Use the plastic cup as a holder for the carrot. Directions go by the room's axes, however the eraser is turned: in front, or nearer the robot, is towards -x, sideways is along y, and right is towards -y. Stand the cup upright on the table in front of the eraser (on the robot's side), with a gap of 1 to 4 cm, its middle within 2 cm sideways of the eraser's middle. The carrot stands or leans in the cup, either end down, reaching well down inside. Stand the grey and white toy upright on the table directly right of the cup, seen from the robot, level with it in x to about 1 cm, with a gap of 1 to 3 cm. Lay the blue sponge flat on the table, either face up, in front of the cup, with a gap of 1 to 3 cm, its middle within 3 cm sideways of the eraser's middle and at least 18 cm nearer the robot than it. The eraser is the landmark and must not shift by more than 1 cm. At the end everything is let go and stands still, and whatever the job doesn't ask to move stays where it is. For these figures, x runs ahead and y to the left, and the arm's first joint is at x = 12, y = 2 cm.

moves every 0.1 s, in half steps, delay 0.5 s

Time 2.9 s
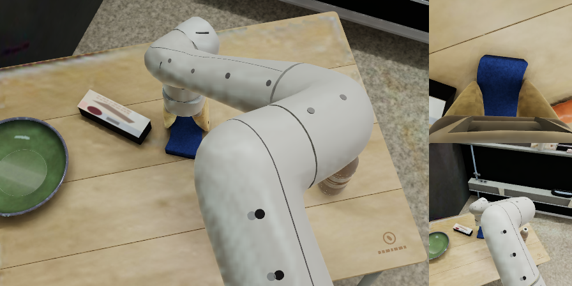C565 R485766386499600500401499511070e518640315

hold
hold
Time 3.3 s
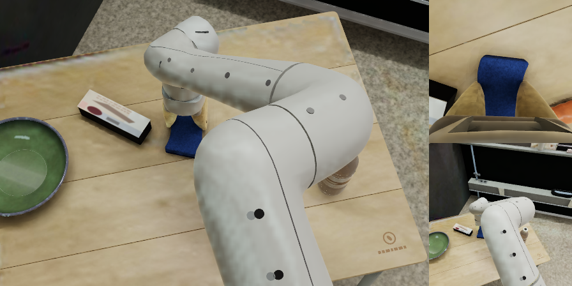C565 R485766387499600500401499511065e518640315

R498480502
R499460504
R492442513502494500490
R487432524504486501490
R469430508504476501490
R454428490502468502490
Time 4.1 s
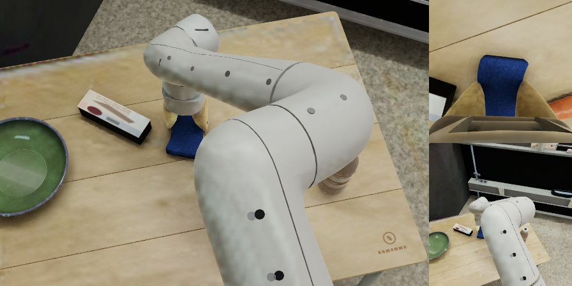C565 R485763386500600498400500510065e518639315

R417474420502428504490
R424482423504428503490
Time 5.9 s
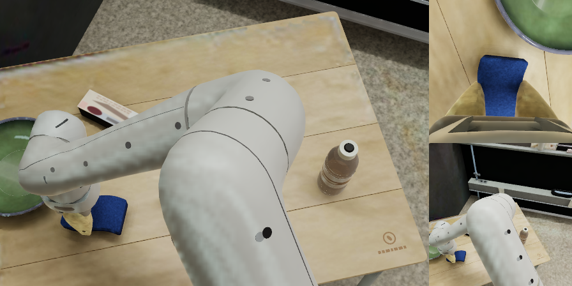C565 R438760335500600500495500400064e505627308

R502530498
R501526496
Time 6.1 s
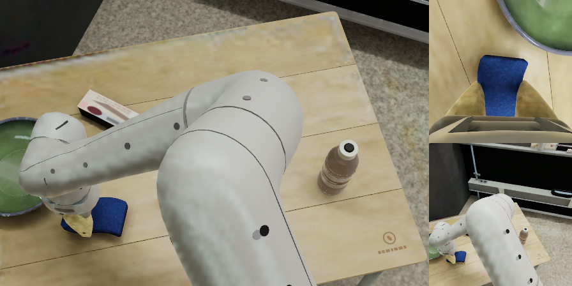C565 R438761334500600499495499400064e505627308

R500514498
R502506498
hold
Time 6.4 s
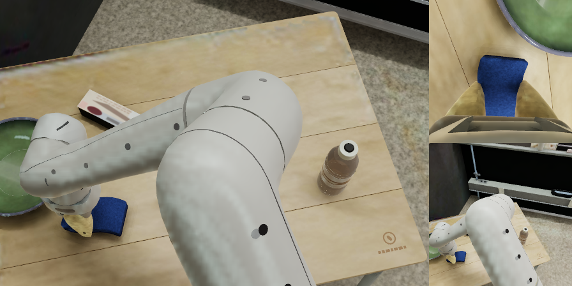C565 R438762335500600500496500400064e505628309

hold
hold
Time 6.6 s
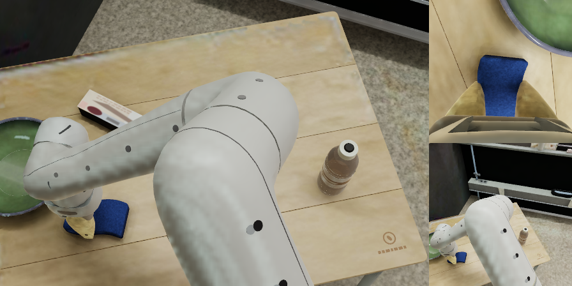C565 R438765335500600500496500400064e504629310

R500500500500500500516
R500500500500500500516
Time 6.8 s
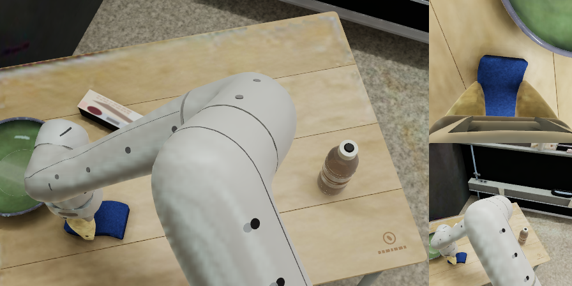C565 R438766334500600500496500400064e503630310

R500500500500500500514
hold
hold
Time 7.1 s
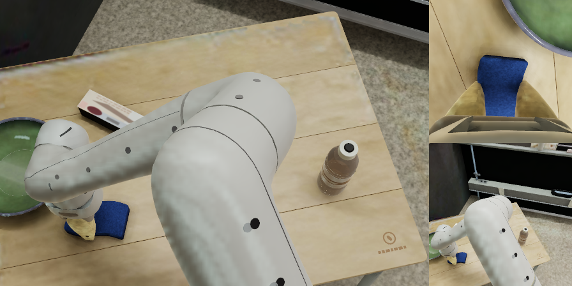C565 R438766334500600500496499400064e503630310

hold
hold
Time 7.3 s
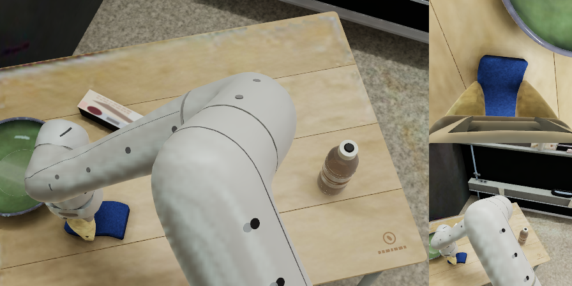C565 R438766334500600499496499400071e503630310

R500476500
R500454500
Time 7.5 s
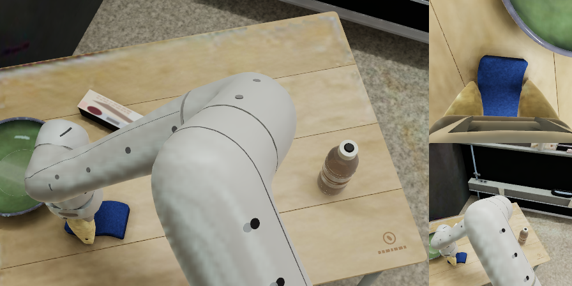C565 R438766334500600499496499400079e503630310

R509432505
R519422510
R560420513504502501469
R592420513504502501469
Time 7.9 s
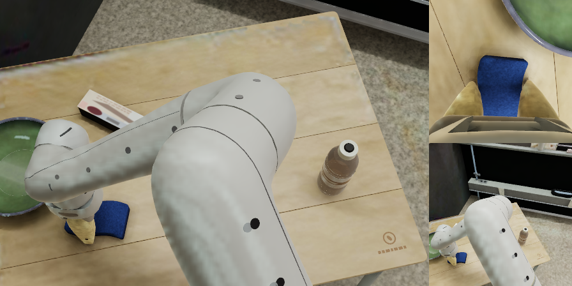C565 R438766334500600499496499400079e504630310

R621422517504504500481
R629426516504506501500
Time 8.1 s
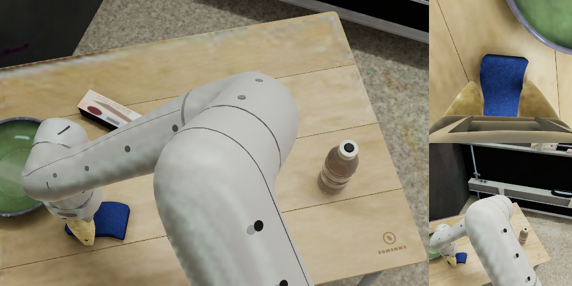C565 R439763333501600498496498400079e505628309

R635430515504508501500
R639432517504508501500
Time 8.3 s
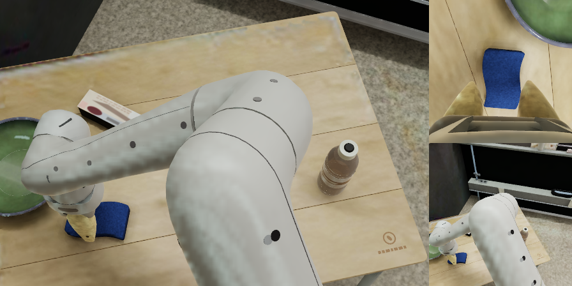C565 R442757333500600498497498400073e509624306

R639432515502506500500
R639432513502508500500
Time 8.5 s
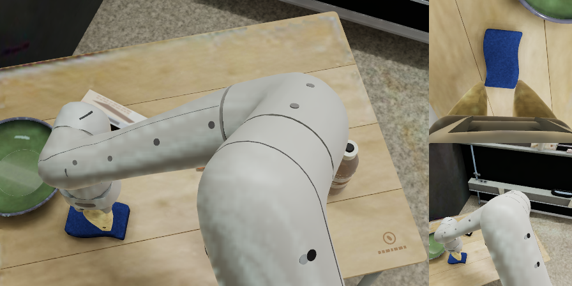C565 R451750333501600498497498400050e517620301

R635438514504508501500
R635442514504508501500
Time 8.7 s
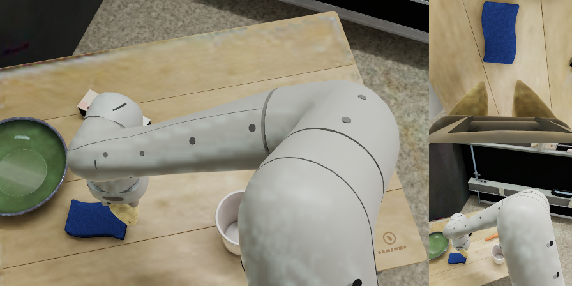C565 R464745334501600498496498400049e526615295

R620458509504506500500
R604472509504506500500
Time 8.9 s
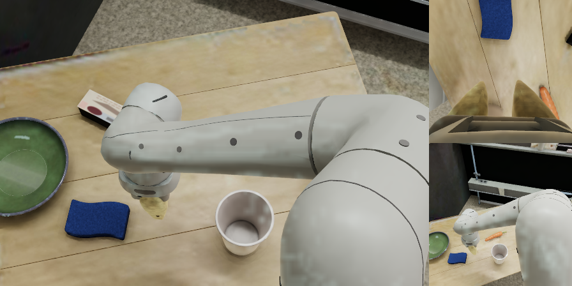C565 R477740335500600498495498400049e535612289

R565496506
R535512506
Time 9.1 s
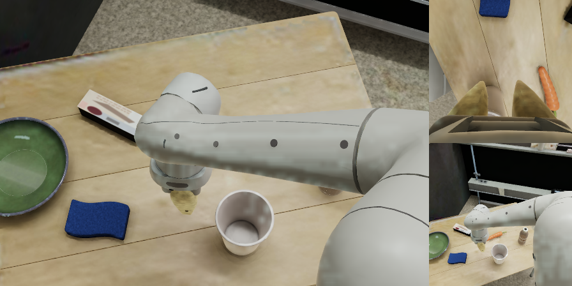C565 R489735335500600498494498400049e543609282

R510512503
R506508497
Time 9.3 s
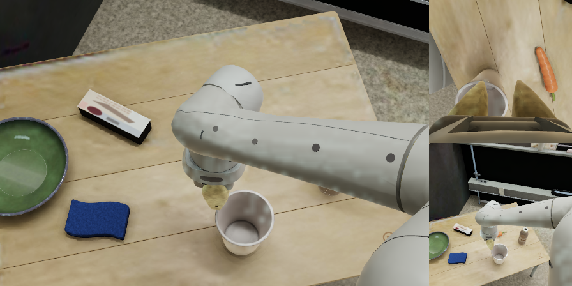C565 R502731336500600498493498400049e549607275

hold
hold
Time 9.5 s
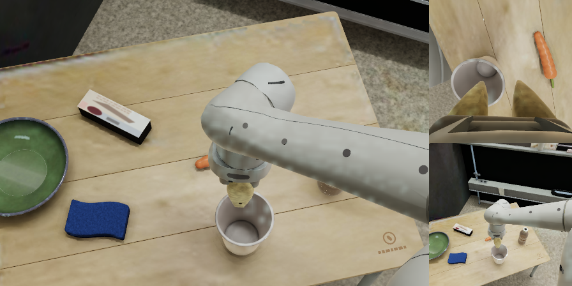C565 R511730337500600499491499400049e552606272

hold
hold
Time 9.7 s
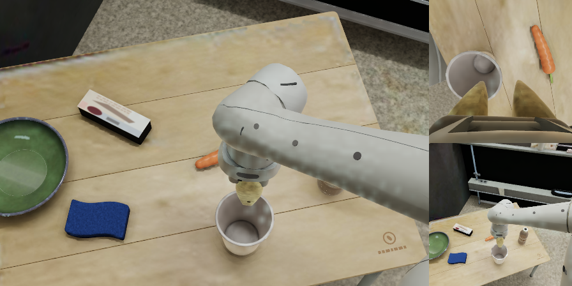C565 R513731337500600500490500400049e553606271

hold
hold
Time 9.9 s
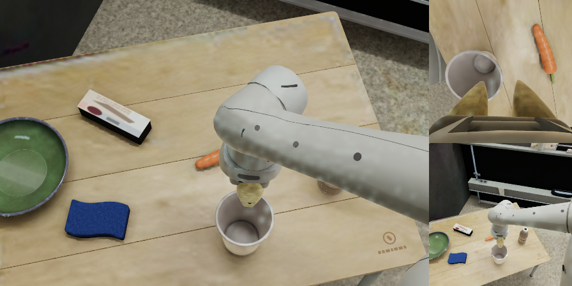C565 R513731337500600500490500400049e554606271

R500522500
R500546500
R502556498
R500552498
R498530498498500500460
R498512496498500500460
R496500499500500500465
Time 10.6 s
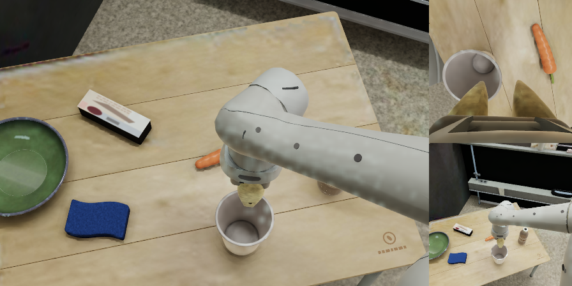C565 R513734338500600500490500400049e554607272

R496500500500500500484
R498500500500500500491
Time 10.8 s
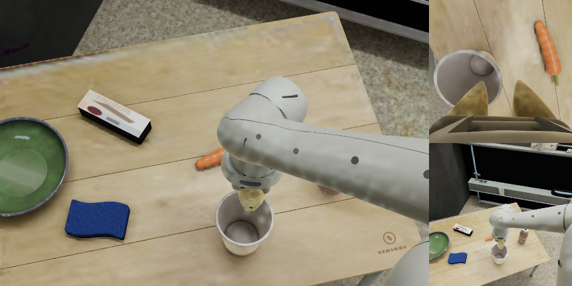C565 R514739338500600500490500400049e554609275

R496500500500498500491
R496500500500498500491
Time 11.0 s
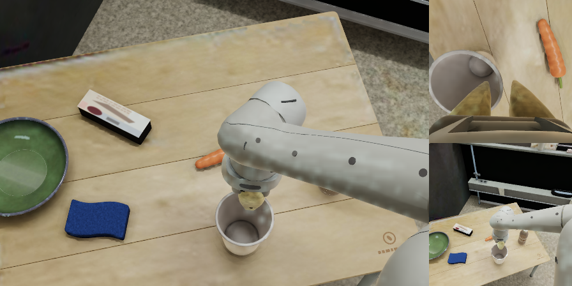C565 R514741337500600500490500400026e554610276

hold
hold
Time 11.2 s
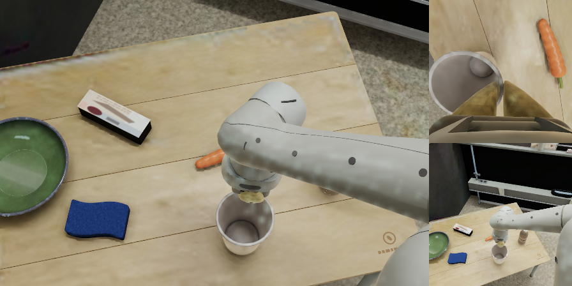C565 R514741337500600500490500401010e554611276

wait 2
R500476500
R498452500
R461440525
R422436550
R387456560
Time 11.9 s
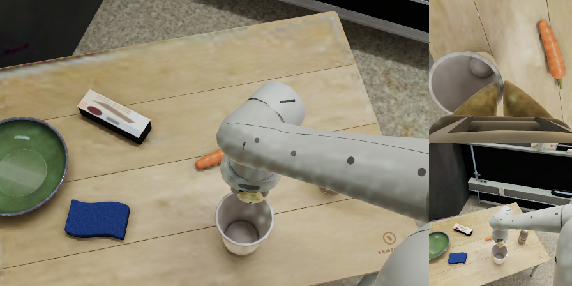C565 R514741337500600500490500400010e554611276

R377472564
R372490560
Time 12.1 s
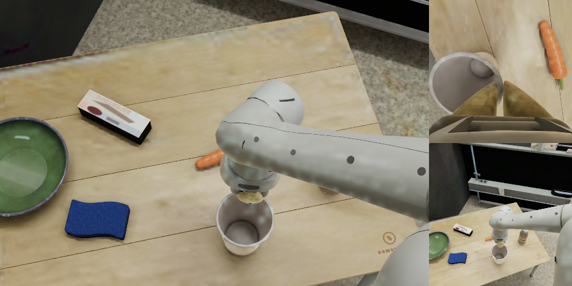C565 R513740336500600498491498400009e553610276

R372502558
R372504558
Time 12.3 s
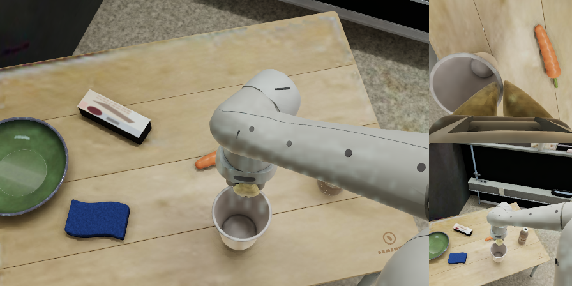C565 R509735339500600498490498400009e552609276

R372504558
R376508554
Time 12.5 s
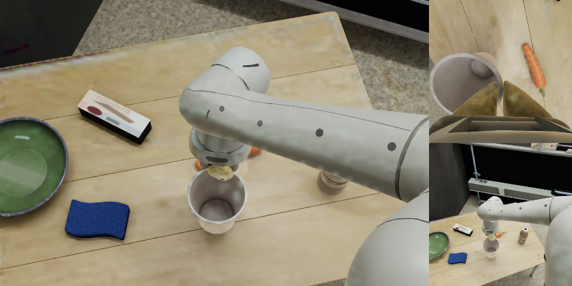C565 R498730346500600500490500401009e546610281

R379512551
R399522543
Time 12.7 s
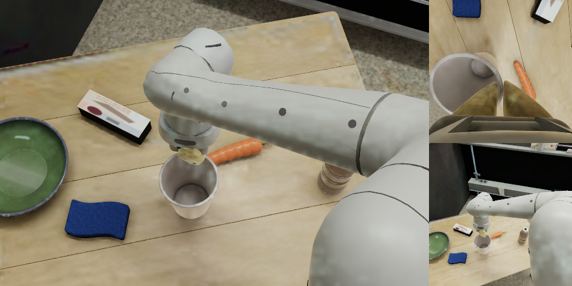C565 R486729352500600500490500401009e539612288

R416532535
R452538518
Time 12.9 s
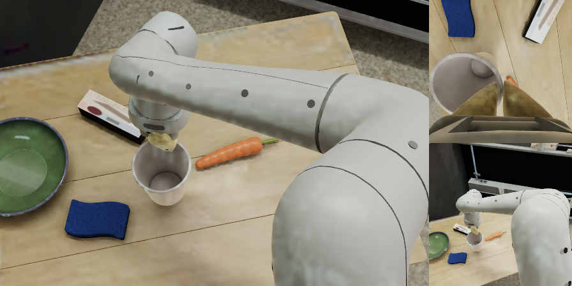C565 R475729359500600500490500401009e531616295

R477540507
R494524503
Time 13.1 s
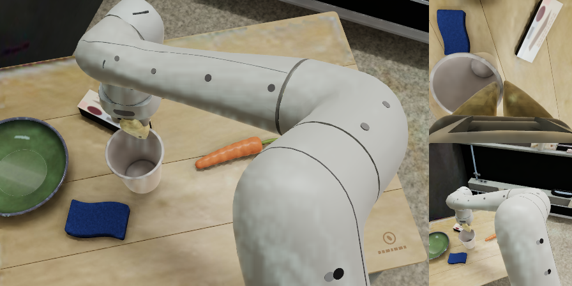C565 R463729364500600500490500400009e523620301

R500508502
hold
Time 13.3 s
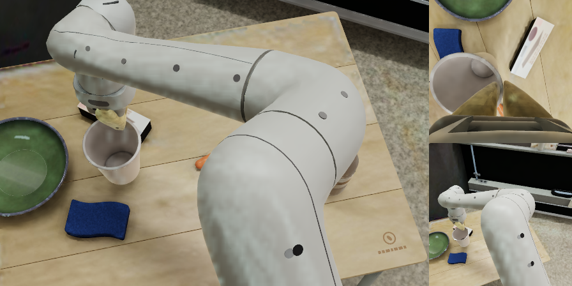C565 R453731369499600500491500400009e515624305

hold
hold
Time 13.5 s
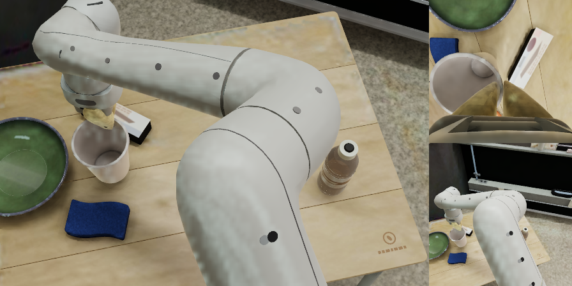C565 R449735370500600500491500400009e511627308

hold
R500512500
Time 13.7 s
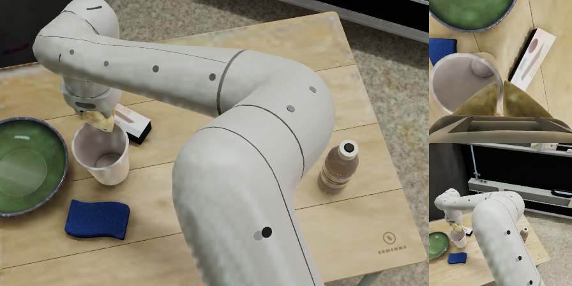C565 R449737370500600500491500400009e510628309

R500524498
R500528498
R500526496
R498516498
R500506498
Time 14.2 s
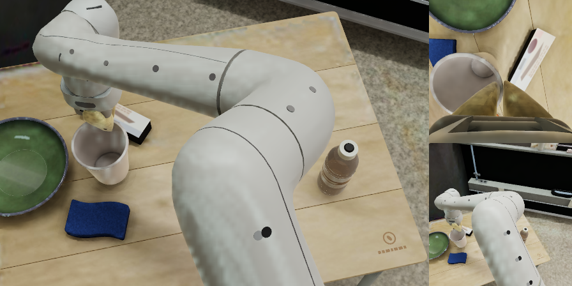C565 R448737371500600500491500400009e510628309

R500506496
R500506496
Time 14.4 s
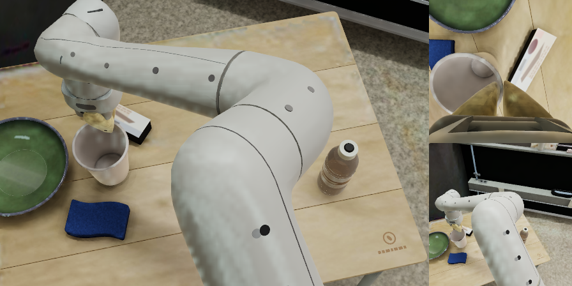C565 R448739371500600500491500400009e510629310

R500506496
R500506496
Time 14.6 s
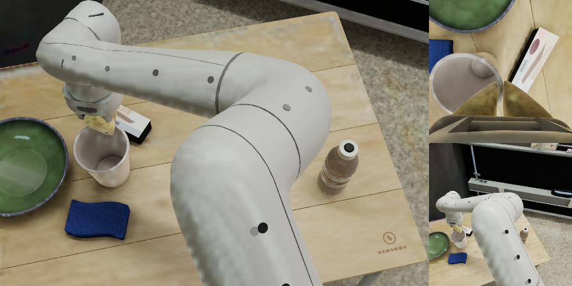C565 R448741371500600500491500400009e510630310

R500506498
R500504498
R500504496
R500506496
R500504498
R500504498
R500504496
R500504496500500500524
R500504498500500500524
R500500498498500498518
R498494502
R498496502
hold
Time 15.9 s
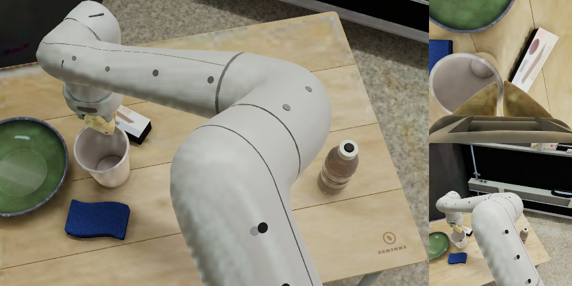C565 R448741371500600500491500400011e510630310

hold
R500474502
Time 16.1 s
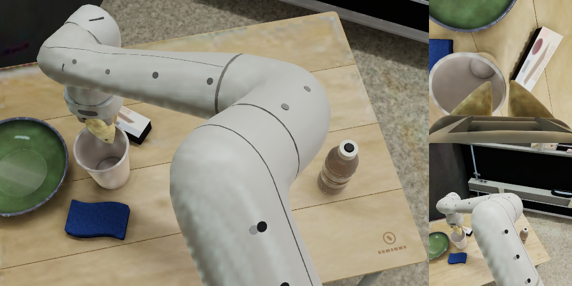C565 R448742370500600499491499400030e510630311

R500452502
R502426504
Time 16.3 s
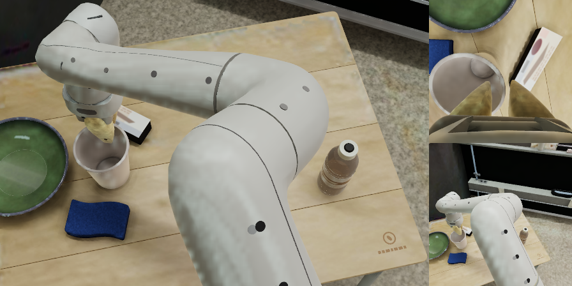C565 R448742370500600499491499400032e509630311

R502410504
R538418499504498501536
R574432495504496501536
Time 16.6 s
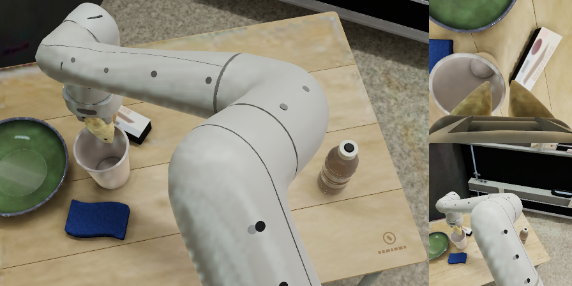C565 R448742370501600499491499400032e509630311

R616448490502496502523
R631454488502496502505
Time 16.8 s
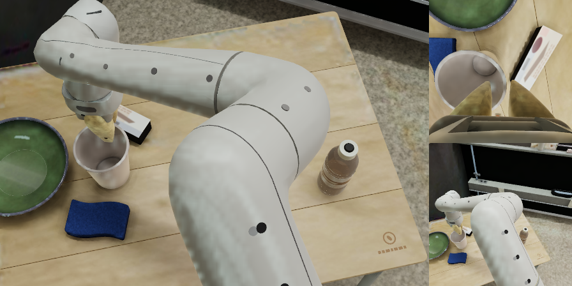C565 R449738370501600498491498400032e510629310

R641462486504496501500
R639466487504496501500
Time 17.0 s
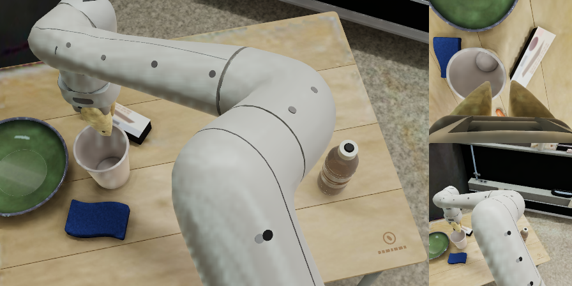C565 R450731369501600498492498400038e512626307

R641468486502496502500
R641470484502494500500
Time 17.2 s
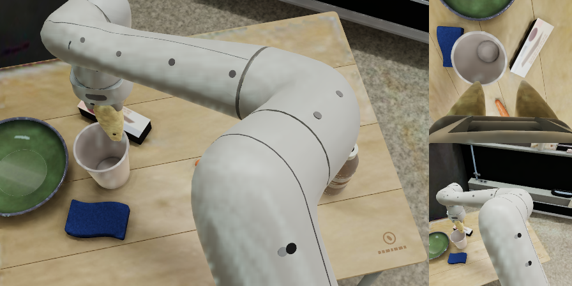C565 R458727368501600498494498400065e517622304

R641470484502494500500
R641470483502494500500
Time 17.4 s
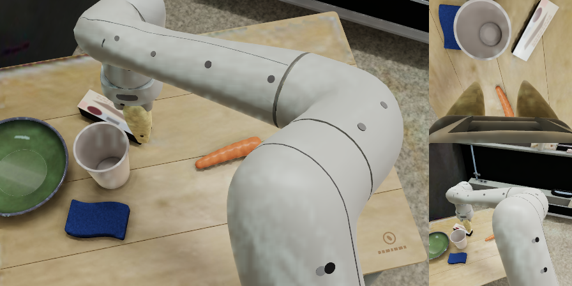C565 R470724366501600498497498400067e526619299

R643470482502494500500
R643472480502494500500
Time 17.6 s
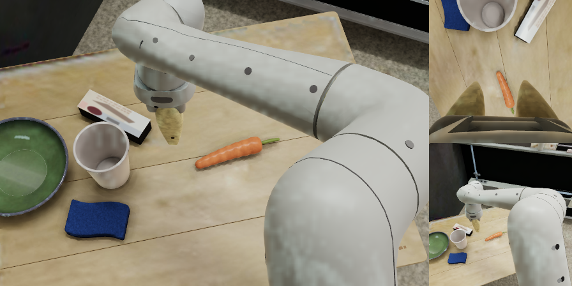C565 R483723364500600498500498400067e534616294

R643474480502496500500
R642474478502496500500
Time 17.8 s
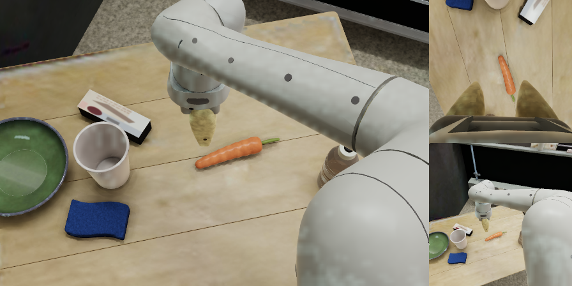C565 R496721363500600498504498400067e541614289

R639478481502496500500
R635480481504498500500
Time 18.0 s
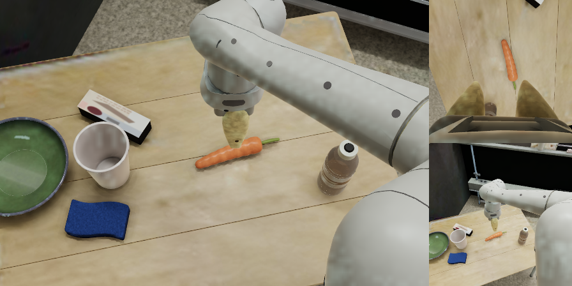C565 R509719361500600498508498400067e548613284

R615496482
R597510484500500500500
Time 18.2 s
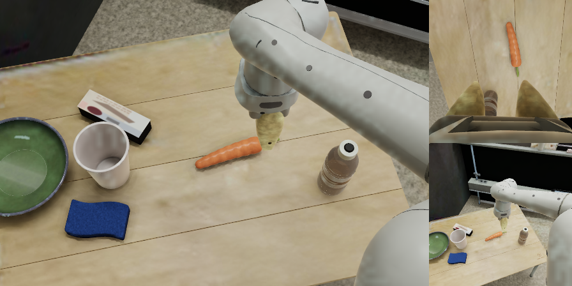C565 R522718359500600498512498401067e554612279

R557524491
R529534492
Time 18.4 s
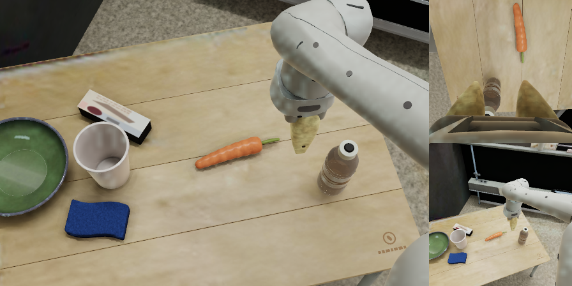C565 R536717357500600498515498401067e559612274

R510524497
R505512495
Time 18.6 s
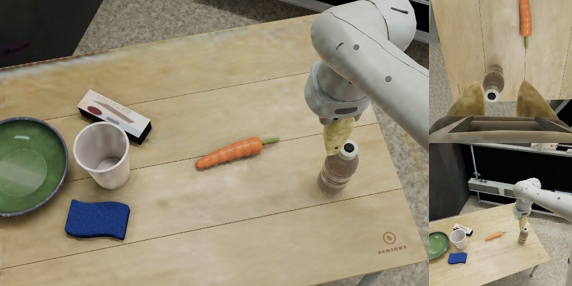C565 R548715355501600500517500401067e563611270

R502502498
R502502498
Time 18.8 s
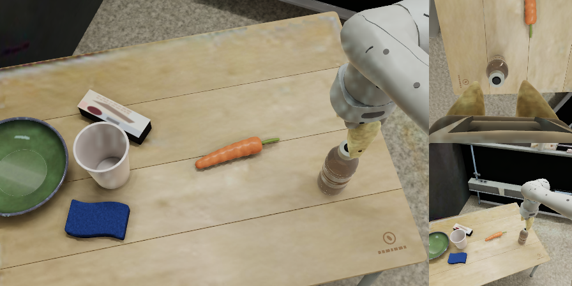C565 R556716354500600500517500401067e565612268

hold
hold
